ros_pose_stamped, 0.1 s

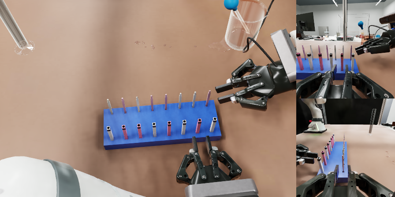R 409 -131 74, -12 92 -38, 99 13 -1, 26. L 286 -76 61, 98 12 -16, 12 -99 0, 26. Camera 6 0 706, 52 6 -85, 5 -100 -5
right_pose: {position: {x: 0.4087, y: -0.1311, z: 0.0737}, orientation: {x: -0.550, y: -0.621, z: -0.368, w: 0.421}}
right_gripper: {position: 0.0256}
left_pose: {position: {x: 0.2861, y: -0.0762, z: 0.0614}, orientation: {x: -0.759, y: -0.048, z: -0.648, w: 0.038}}
left_gripper: {position: 0.0258}

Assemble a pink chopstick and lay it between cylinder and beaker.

right_pose: {position: {x: 0.4062, y: -0.1175, z: 0.0613}, orientation: {x: -0.549, y: -0.621, z: -0.368, w: 0.421}}
right_gripper: {position: 0.0255}
left_pose: {position: {x: 0.3026, y: -0.0754, z: 0.0548}, orientation: {x: -0.759, y: -0.048, z: -0.648, w: 0.039}}
left_gripper: {position: 0.0260}
